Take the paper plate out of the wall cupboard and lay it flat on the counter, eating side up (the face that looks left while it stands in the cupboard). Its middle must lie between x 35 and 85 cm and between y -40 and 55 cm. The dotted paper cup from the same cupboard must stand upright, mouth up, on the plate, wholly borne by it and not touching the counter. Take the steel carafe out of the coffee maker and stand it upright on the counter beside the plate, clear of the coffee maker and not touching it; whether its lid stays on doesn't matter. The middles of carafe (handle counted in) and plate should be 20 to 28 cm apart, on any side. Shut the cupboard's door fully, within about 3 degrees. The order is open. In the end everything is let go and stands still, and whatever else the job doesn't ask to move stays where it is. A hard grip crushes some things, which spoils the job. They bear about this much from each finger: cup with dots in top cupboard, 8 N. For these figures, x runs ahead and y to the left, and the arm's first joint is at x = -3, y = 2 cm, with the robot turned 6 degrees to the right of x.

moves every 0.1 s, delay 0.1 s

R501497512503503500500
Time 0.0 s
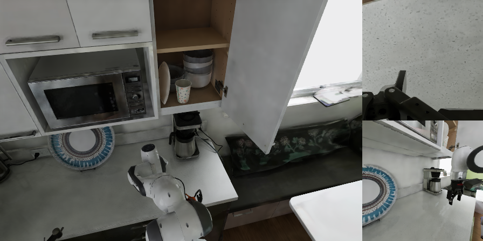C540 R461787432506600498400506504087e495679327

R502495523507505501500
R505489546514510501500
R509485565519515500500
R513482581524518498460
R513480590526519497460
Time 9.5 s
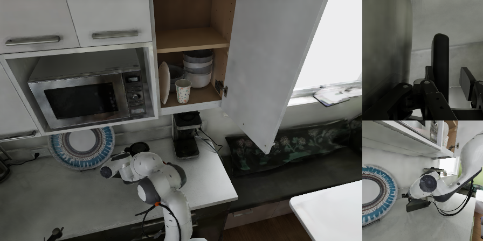C540 R400789501504555583401495509032e477698382

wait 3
R502495488
R503490476
R506484460
R511477447
R520465443495498497500
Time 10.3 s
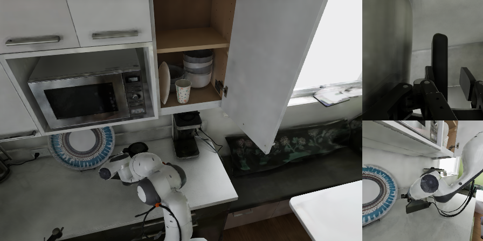C540 R398787497502556583400494507032e478696379

R528456442490496495500
R537450453486493493500
R543449463485491492500
R544454470485490491500
R542459473486490491500
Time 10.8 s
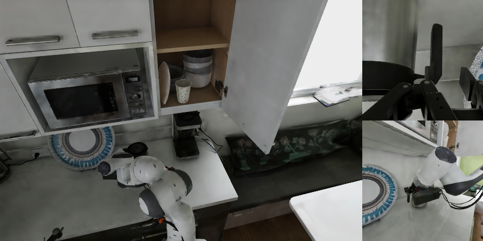C540 R399773483497566575400496499032e482686364

R539462473487489492500
R537463472487489492500
R540459472487487492500
R545454472487486492500
R553445470487485492513
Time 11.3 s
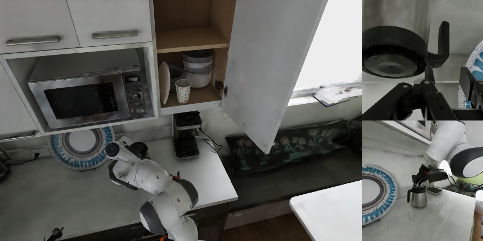C540 R409755476490579561402501482032e487680346

R556437467486483492513
R558431467488483494510
R557428469491482496500
R557430473495483500500
R557433476498484502500
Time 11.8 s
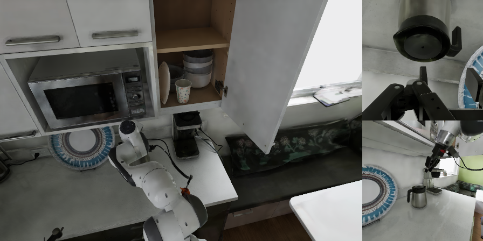C540 R429730469486586549407506463045e493679330

R558435479501486505500
R558436481503488507500
R556436482506491509500
R554435482508493511500
R552434482509495512500
